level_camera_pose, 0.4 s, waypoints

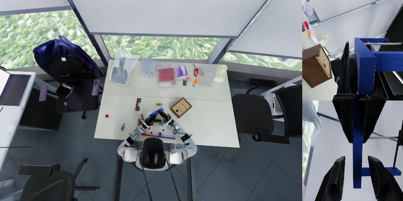R 76 941 236, -73 -28 62, -5 -89 -46, 33. L 48 956 211, 68 -37 64, -6 -89 -45, 10. Camera 1122, 1 95 32, 100 -1 0
R519735309427472562495411454033 L512739303568463564494411455010

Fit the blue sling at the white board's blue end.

R519735309427472562495411454004 L512739303568463564494411455000
